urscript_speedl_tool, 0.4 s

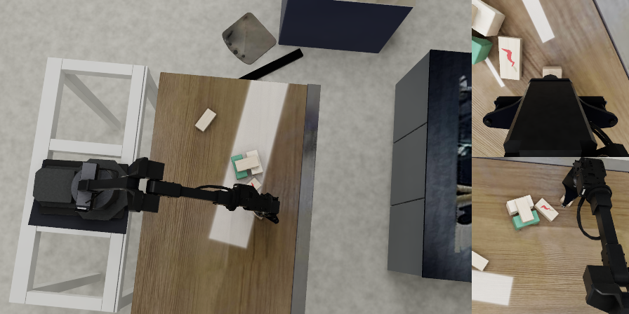R 63 1304 82, 0 100 0, 76 0 -65, 0. Camera 1347, 0 99 16, 100 0 0

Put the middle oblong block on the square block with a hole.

speedl(in_tool([0.011, -0.066, -0.014, -0.01, -0.02, 0.07]), a=5)
rq_move(59)
